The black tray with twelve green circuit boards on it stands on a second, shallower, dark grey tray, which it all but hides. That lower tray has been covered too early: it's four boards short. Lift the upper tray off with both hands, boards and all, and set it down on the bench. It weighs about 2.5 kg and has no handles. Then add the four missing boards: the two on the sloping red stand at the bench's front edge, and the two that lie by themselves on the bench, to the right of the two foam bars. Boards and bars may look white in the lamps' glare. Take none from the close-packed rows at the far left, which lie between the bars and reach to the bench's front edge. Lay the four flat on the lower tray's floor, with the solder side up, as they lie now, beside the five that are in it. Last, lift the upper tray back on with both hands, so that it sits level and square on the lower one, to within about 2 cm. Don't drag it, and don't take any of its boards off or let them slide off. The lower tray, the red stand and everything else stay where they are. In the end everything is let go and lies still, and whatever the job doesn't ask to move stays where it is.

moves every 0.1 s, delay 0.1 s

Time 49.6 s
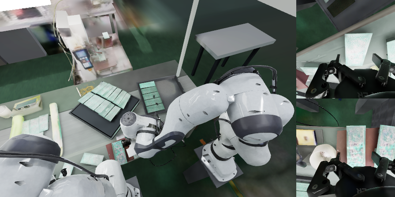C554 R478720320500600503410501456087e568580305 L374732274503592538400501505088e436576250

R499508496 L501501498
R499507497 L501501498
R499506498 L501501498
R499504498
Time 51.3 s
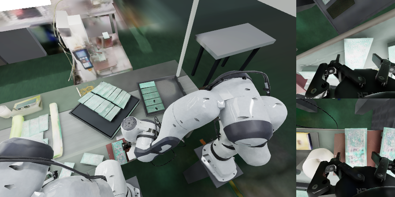C554 R477727318499600502410500456087e563583303 L374736273503593538400500506088e431578249

R498506500 L499505504
R499507500 L500506503
R499507500 L499506503
R499506500 L498505503
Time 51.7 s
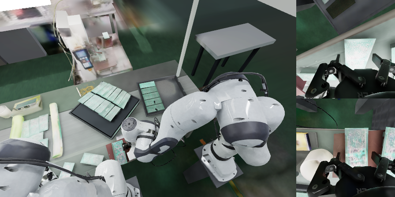C554 R477729318499600502410500456087e561584303 L374738274502593538400500506088e429579249

R499505500 L499504503
R499503500500501500460 L499503502500500500460
R498502500500501500460 L499501502500500500460
R499501500500500500460 L500500501500500500460
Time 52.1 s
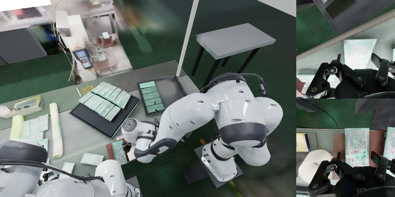C554 R477731318499600502410500457079e560585302 L374740275503593538400500506079e427580249

R499501500500500500460 L499500501500500500460
R499500500500500500460 L499500501500500500460
R500501501500500500460 L500500501500500500460
R500501501500500500460 L500500501500500500460
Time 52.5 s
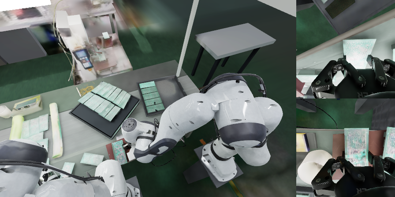C554 R477731318499600502410500457062e561585302 L374740275502593538400500506057e428580249

R500488501500500500460 L500487501500500500460
R500475501 L500474501
R501460510500502500490 L507461508500501500490
R503456518500504499490 L516459514500502500490
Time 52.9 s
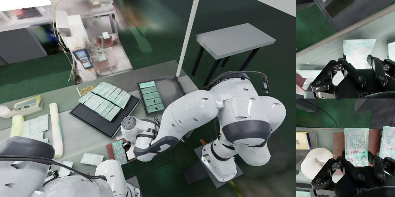C554 R476725319498600502410499457062e564583304 L373733276502592538400500506057e434577251

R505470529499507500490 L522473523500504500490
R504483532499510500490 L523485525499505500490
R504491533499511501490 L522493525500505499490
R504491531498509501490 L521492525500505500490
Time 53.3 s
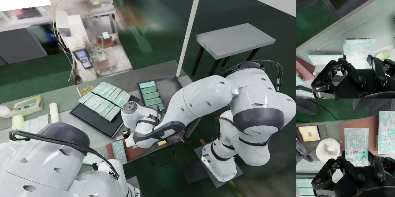C554 R478714331498600501405499469062e571578308 L382724285505593537401500512057e451572256

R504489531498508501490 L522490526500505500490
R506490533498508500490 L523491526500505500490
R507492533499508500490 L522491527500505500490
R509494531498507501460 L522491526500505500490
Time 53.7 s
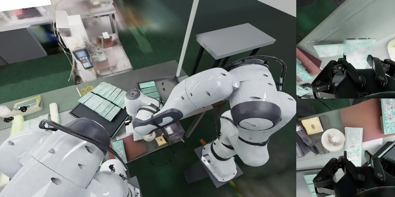C554 R480710345497600499402497481049e573578312 L391720296508593537402500520057e459572259

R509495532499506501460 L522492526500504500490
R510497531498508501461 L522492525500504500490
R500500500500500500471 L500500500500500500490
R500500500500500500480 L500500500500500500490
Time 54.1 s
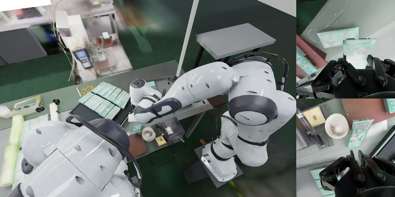C554 R484709357496600497401496490015e574578314 L399718306510593536404500526057e467571260

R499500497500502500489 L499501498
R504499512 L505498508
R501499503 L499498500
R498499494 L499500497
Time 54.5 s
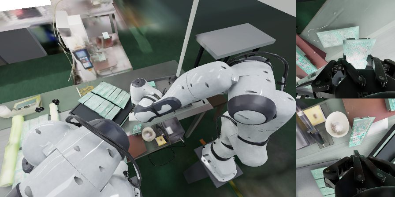C554 R484709358496600497400496492000e574578315 L399718306510593536404500527057e466571260

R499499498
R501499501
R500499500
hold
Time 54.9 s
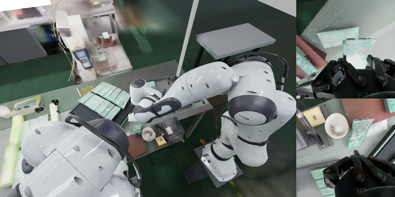C554 R483709357496600497400496492000e573578315 L398718306510593537404500527057e466571260

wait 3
R499504500494499497514
R497508500488499495512
R492510503483499494523
R491511503482499494514
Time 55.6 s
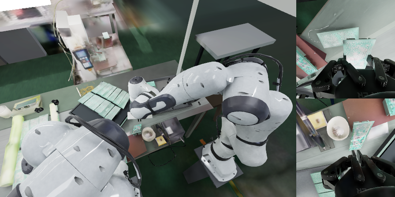C554 R483711357501599486400500491012e569580316 L398718306510593537404500527057e466571260

R492510500482499493526
R492509501482499493519
R492509501483499494525
R492510502482499494516
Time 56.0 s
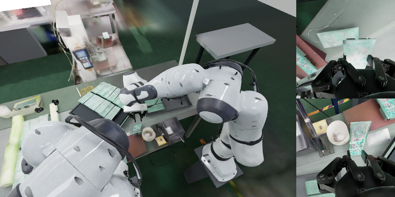C554 R481714357511592462401507489038e556590322 L398718306510592537404500527057e466571260

R494509501482499494527
R493508501482499493520
R494507500483500493526
R494506500483499493517
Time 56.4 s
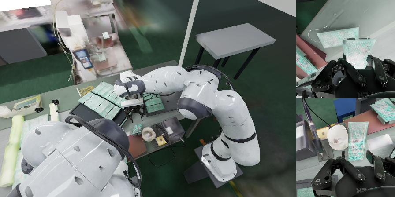C554 R480718357520578440402514485065e546603332 L398718306510592537404500527057e466571260

R495508500485499495521
R495509500488500496514
R496509498492500497506
R497508497496500498500
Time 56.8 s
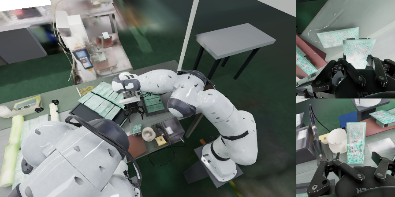C554 R479721356526563427403518481088e540617341 L398718306510593537404500527057e466571260

R497505498
R499505497498501500500
R499506497497501499500
R500507497497500499500
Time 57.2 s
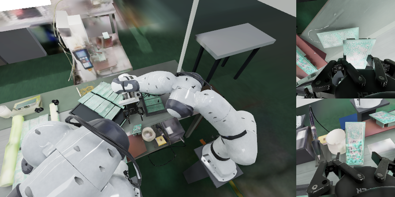C554 R479723355527560425404519481087e539621342 L398718306510593537404500527057e466571260

R499506497497500499500
R499504496497500499500
R500504497
R499504500
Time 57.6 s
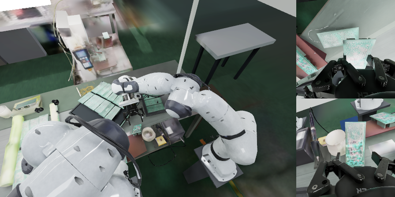C554 R479725354528557423404520479087e538624344 L398718306510593537404500527057e466571260

hold
hold
hold
hold
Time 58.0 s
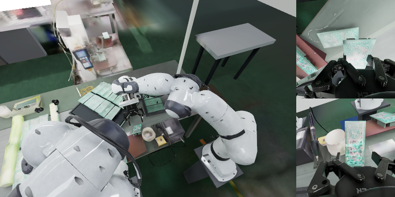C554 R479725354528557423404520479087e538624344 L398718306510593537404500527057e466571260

R501503496498501500500
R502506491498502500500
R503507490
R503507491
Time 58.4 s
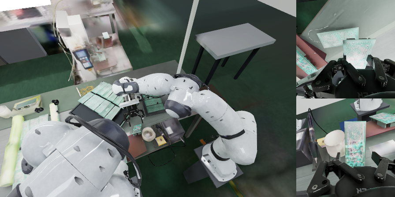C554 R479727352527555421404520481087e538624344 L398718306510593537404500527057e466571260

R502504492
R502505492
R502505493
R502504494
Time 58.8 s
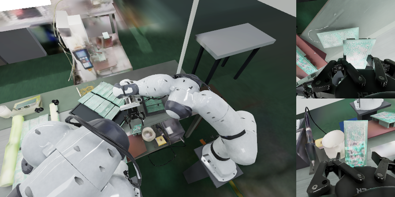C554 R480729349527555421404520481087e538623342 L398718306510593537404500527057e466571260

R502502496500500500460
R501501498500500500460
R500501499500500501460 L507499509500502500490
R500500500500500501460 L514497519500503500490
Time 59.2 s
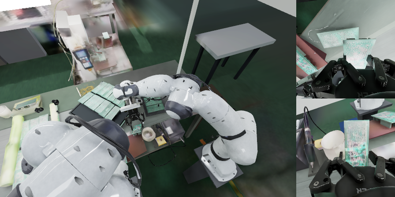C554 R481730347527555421404520481070e538623342 L399718306511592536404500527057e467571260

R500500499500500500460 L519496528500504500490
R500500499500500500460 L520496529500504501490
R502485502500500500460 L520497528500505500490
R503470504500500500460 L520496529500505500490
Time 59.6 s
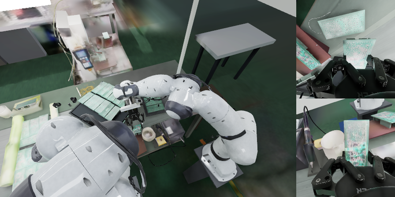C554 R481729347527555421404519481062e538622342 L406717317513593535406501534057e470572261

R504460506 L520496529500504500490
R508474515503504499490 L522497529501504500490
R513492521505508498490 L523498528501504501490
R516498525505509498490 L522498527500504501490
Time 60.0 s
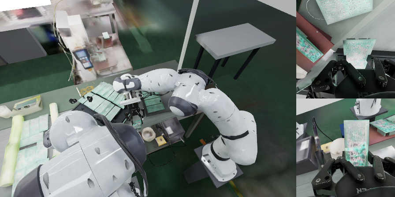C554 R482718351524557421403521485062e542614341 L415715328516592535409501540057e473572261

R515497526505509498490 L522500527500503501490
R514499529506509498490 L524501527500503500490
R516504529506510498490 L524502526
R517504529506510498490 L525501526500505500490
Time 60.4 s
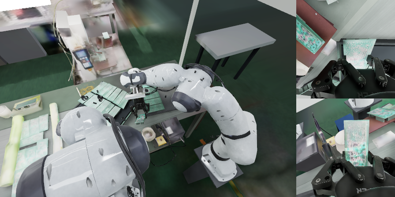C554 R489718363516562423403524500062e546610343 L425715339517593533411500545057e473572262

R515502530506510499490 L526501525500507500490
R515501529506509498490 L526502523500508500490
R516502529506509498490 L526503523500507500490
R515503530506509498490e511493507 L528504523500506500490
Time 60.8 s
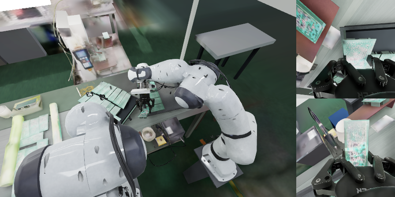C554 R495719376507569427405526516062e549606345 L436715348521593531416500554057e471572264

R515502529506510498490e511493507 L527504523500505500490
R516502530506510498490 L527504522500505501490
R517502530506509498490 L528504522500505500490
R515503528506509498490 L528504522500504500490
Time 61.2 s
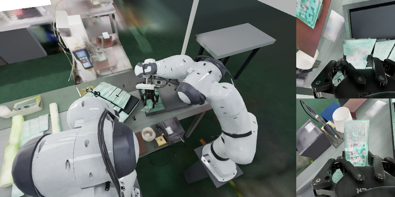C554 R501720387500574432409527530062e553604347 L446716356523593530420500560057e467573267

R515503529506509498490 L527504522501504500490
R516502530506510499490 L528505522501505500490
R515501530506509499490 L529504522500505500490
R515502529506509498490 L527504523500505500490
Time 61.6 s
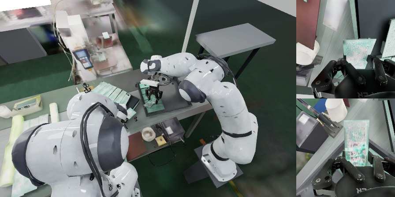C554 R508722401492580441415526546062e555603349 L460718365525593528425500567057e460574273

R515503530506509498490 L527504523500505500490
R515503530505510498490 L528505522500505500490
R516503531505510498490 L528504522500505500490
R515503531506509498490 L528504523500505500490
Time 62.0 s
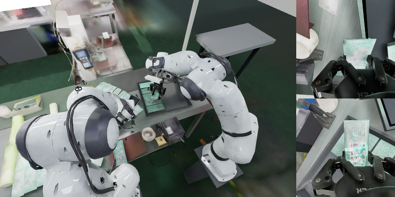C554 R515723413487585449424524560062e557603351 L471719374527593525431500573057e454577280

R513503531506509498490 L527504522500504500490
R514503530506509498490e507501507 L528505523500504500490
R516503532506509498490e507501509 L528504523501505500490
R516502531506509498490 L528504523500505500490
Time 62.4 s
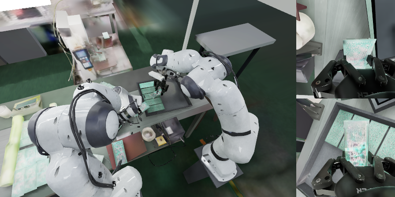C554 R521724426483589459433521572062e559604354 L483720383529593523437500577057e453581287

R515501530506509498490 L527505522500505500490
R514503531506509498490 L528505522500505500490
R514504530506509498490 L529505523500505500490
R514503528505508498490 L528505522500505500490
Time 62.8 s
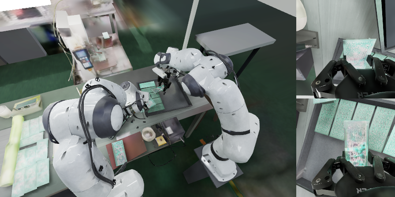C554 R527725438481593469444516582062e560605356 L495721391531593521443500582057e455586295

R512502526505508498490 L529505523500505500490
R511501525504507499490 L528505522500505500490
R511502524504506499490 L529505522499505500490
R510502522504506499490 L528504523499505500490
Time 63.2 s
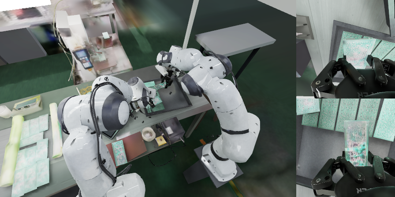C554 R533726449480595477454511588062e561607359 L506723400532593519449500586057e458591303

R509501520504506498490 L528504523500505500490
R507501517504505498490 L529506523500505500490
R508501517503505499490 L529506522500505500490
R507501516503504500490 L527505521500505500490
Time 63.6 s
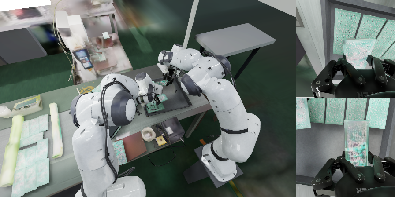C554 R536727456480597484462507592062e561609361 L518724408533593516456500590057e462597310

R508501516503504499490 L526504521500505500490
R507501516503504499490 L527505522499505500490
R504501511502503499490 L521505517499503500490
R505501511502503499490 L519505515500503500490
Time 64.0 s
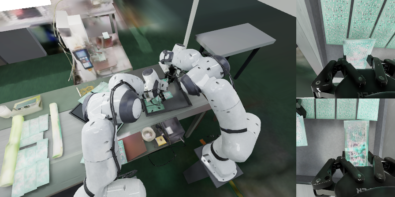C554 R539727461480597489467505594062e561610362 L528725415534593514462500593057e466604315

R506500513502504499490 L520504515500504500490
R505500514503504499490 L523504518500504500490
R505501513502503499490 L522505517500503500490
R503500508e503501503 L511504509
